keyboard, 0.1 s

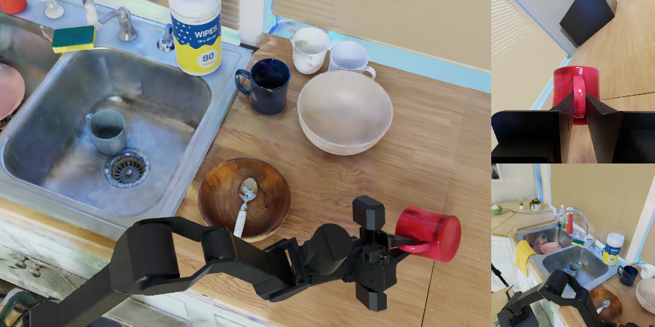R 273 795 305, 95 15 27, 9 70 -71, 9. Camera 898, 0 86 50, 100 0 0

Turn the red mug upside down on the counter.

> d12 f2 w6 k8 q1 l4 x9
